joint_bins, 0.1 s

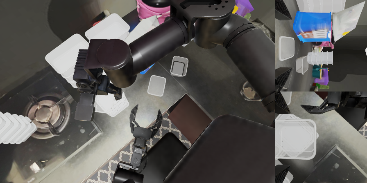R joints -87 -20 93 -102 4 40 84, 422 17 226, 0 0 -100, 74 67 0, 102. L joints -4 19 -62 -67 11 -40 1, 303 -126 75, 57 -82 0, -82 -57 0, 97. Camera 181 51 891, 24 -21 -95, -66 -75 0

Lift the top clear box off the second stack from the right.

129 128 129 128 129 129 127 253 128 128 128 128 128 128 128 242
